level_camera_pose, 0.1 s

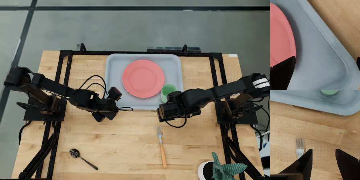R 189 894 268, -7 99 13, 98 5 20, 29. L -103 964 345, 46 83 32, -59 56 -59, 80. Camera 1043, 0 92 40, 100 0 0
R547723317493599513598505520029 L474741336546583532441556441080

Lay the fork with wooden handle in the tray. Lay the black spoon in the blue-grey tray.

R546724313493599512598505520030 L471742330544585529440552439079
